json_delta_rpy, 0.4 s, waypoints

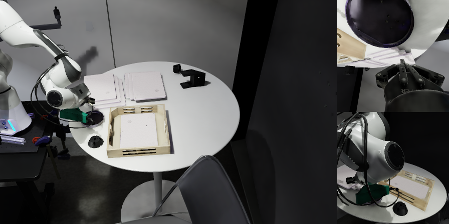R 417 9 64, 15 77 -62, -97 24 6, 2. Camera 828 -1202 1006, 0 76 -65, 100 0 0

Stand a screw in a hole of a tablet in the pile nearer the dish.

{"arm": {"position": {"x": -7.6, "y": 12.5, "z": 10.4}, "rotation": {"roll": 8.2, "pitch": -1.2, "yaw": -1.1}}}
